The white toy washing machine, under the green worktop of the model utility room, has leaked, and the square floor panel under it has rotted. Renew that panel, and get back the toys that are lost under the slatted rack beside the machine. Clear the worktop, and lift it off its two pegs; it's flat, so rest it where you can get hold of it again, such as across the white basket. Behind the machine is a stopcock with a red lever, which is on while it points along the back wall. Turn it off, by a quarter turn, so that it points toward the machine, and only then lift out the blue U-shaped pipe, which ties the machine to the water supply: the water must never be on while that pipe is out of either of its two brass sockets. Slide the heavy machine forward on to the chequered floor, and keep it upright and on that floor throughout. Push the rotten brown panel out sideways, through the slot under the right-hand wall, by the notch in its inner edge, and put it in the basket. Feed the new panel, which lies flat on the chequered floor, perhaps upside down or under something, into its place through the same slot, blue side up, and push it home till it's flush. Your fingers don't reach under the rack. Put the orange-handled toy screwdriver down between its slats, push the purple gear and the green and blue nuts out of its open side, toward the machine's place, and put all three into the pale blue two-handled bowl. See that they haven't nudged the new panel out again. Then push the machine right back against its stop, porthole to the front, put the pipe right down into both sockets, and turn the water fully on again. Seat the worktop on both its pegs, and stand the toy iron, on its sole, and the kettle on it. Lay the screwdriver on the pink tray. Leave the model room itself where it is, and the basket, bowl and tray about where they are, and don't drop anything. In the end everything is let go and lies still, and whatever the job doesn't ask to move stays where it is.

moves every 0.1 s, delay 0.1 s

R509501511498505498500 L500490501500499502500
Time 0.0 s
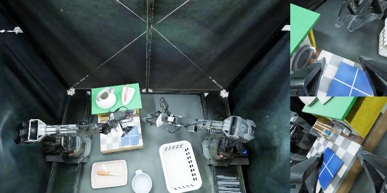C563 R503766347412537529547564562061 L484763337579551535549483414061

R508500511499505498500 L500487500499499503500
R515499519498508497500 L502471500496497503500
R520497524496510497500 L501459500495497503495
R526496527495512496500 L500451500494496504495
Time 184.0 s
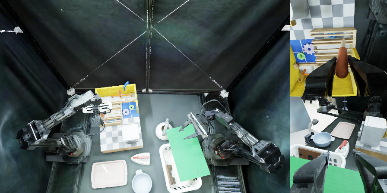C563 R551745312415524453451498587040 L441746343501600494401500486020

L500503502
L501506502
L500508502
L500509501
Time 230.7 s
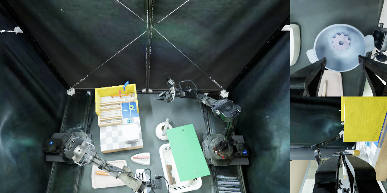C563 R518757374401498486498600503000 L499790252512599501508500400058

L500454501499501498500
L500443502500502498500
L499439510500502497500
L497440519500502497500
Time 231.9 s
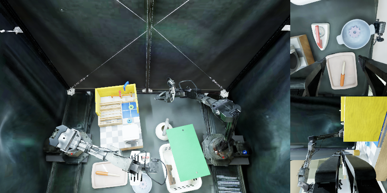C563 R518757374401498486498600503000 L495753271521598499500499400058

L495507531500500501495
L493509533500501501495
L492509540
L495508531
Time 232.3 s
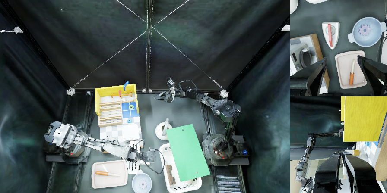C563 R518757374401498486498600503000 L494752283523597499499499400054

L494509530500499501500
L492510533
L491509540500501501500
L494509531
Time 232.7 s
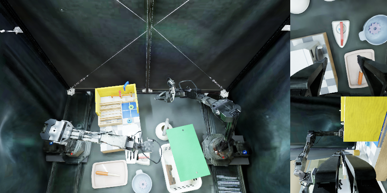C563 R518757374401498486498600503000 L492752294525597499498499400054

L494510530
L493511532499500502500
L492511540499500501500
L494510531
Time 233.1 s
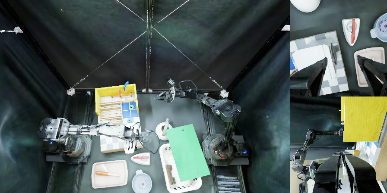C563 R518757374401498486498600503000 L490752306526597499497500400054

L494510530
L493510531499501502500
L492511539
L494511531499499501500
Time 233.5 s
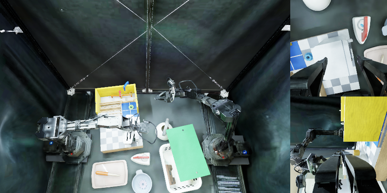C563 R518757374401498486498600503000 L488751317527596499495500400054

L494510529
L493511531498501501500
L492510539
L494511530
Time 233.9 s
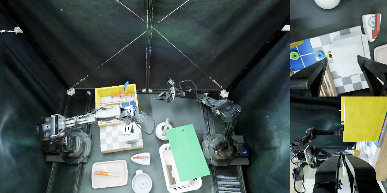C563 R518757374401498486498600503000 L486751329529596499494501400054

L494511529498499502500
L495510531498501501500
L493510539
L496511530497499501500
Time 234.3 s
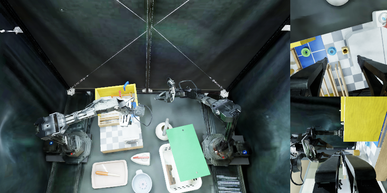C563 R518757374401498486498600503000 L483751340530595499493501400054

L498511529497500501495
L498512532497501501495
L496511540
L497511532497499501500
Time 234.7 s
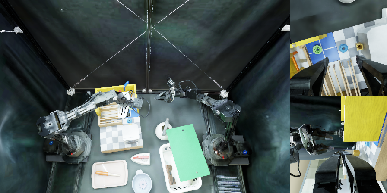C563 R518757374401498486498600503000 L481751351531595499492502400050

L497518529497500501500
L498523530497501500500
L497528536497500499500
L497522528497499500500
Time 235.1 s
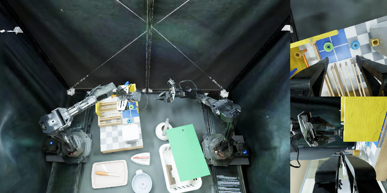C563 R518757374401498486498600503000 L479754362532595498490502401049

L499530518497500500500
L501537511497501500500
L500542510497500500500
L498540510496499501500
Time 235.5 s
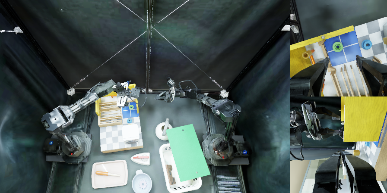C563 R518757374401498486498600503000 L478759369535594499489503401049

L498532506496499501500
L498530502496499502500
L499529499496500502500
L499528498496500502500
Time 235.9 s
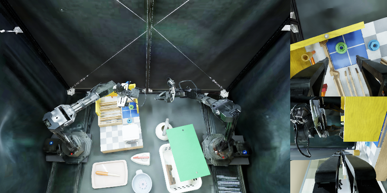C563 R518757374401498486498600503000 L478766371536593499489503401049

L498526498496499502500
L498526499496499502500
L498524499496499501500
L498525499496499502500
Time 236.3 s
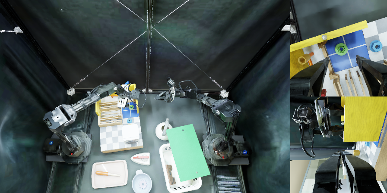C563 R518757374401498486498600503000 L478769371536593499488503401049

L498524498496499502500
L497521499496499502500
L498518498496499502500
L498518498496499502500
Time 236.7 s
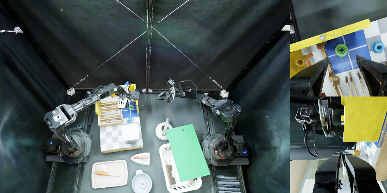C563 R518757374401498486498600503000 L479772371536593499488503401049

L497516498496499502500
L497516498496499503500
L497516499496499503500
L498511499497499502500
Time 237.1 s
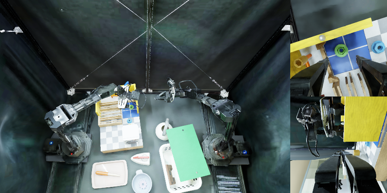C563 R518757374401498486498600503000 L478773371536593497488502401049

L499507499
L499504498
hold
hold
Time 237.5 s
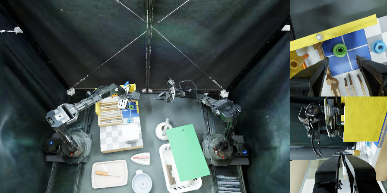C563 R518757374401498486498600503000 L478776371534594496489500401049

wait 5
L503509501
L507519502
L507523502
L506523500
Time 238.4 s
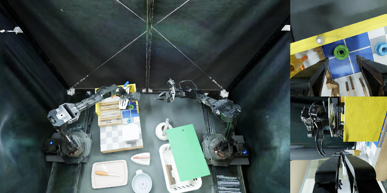C563 R518757374401498486498600503000 L479780372534594495490499401049

L504514499
L503507498
L503500498
L503499498
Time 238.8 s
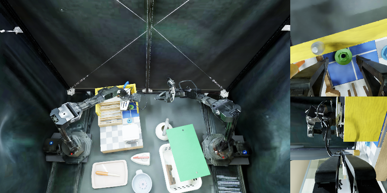C563 R518757374401498486498600503000 L479785372534594496491499400049

L502499498
L502499498
L502507498
L501514499
L501512499
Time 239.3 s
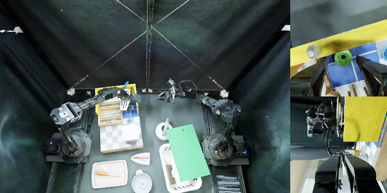C563 R518757374401498486498600503000 L480786372534594496490499401049

L501505499
hold
hold
L501501499500501500460
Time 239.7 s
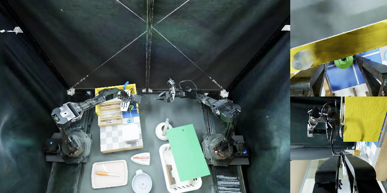C563 R518757374401498486498600503000 L480788372534594496490499401049

L500501499500500500460
L500500499500500500465
L500500499500500500468
L500500499500500500468
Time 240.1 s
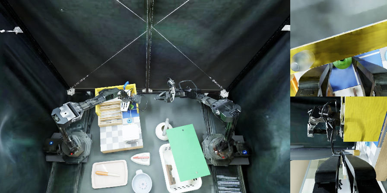C563 R518757374401498486498600503000 L480788372534594496489499401032

L501500499500500500468
L500491499
L500482499
L500470500
L503459504
L503457506502500497490
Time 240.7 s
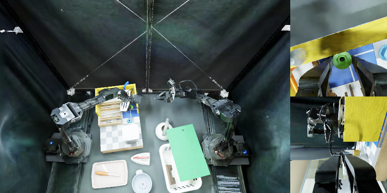C563 R518757374401498486498600503000 L479785370532594493489497401032

L503461505502499497490
L502472506502499498490
L502480507502499498490
L501486506502499498490
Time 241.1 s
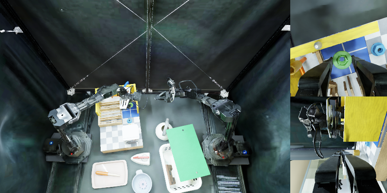C563 R518757374401498486498600503000 L480777370533594493488497401032

L501488506502499498490
L501489506502499498490
L502489506502499498490
L501491505
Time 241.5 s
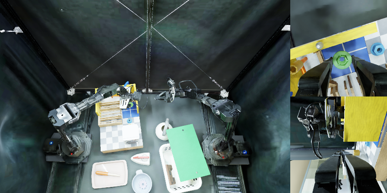C563 R518757374401498486498600503000 L480776370533594494488498401032

L500494503
L500497503
L499499501
hold
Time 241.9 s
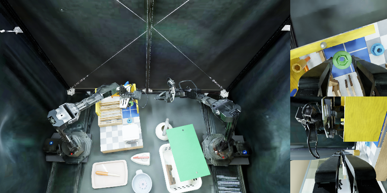C563 R518757374401498486498600503000 L480774371534594495488499401032

L499500502
L500500501
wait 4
L500486500
L500472499500499500490
L501454494
L503442487501498500490
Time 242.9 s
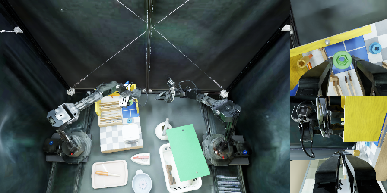C563 R518757374401498486498600503000 L480768371534594495490498401032

L508447469501498500490
L512457452
L513476447501501500490
L511491452
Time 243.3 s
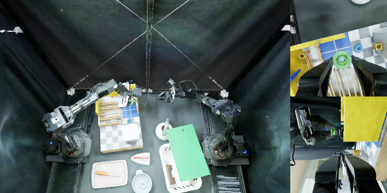C563 R518757374401498486498600503000 L482751361534594497494499400032

L509500455500500500490
L505505469
L505506469
L506509465500500501490
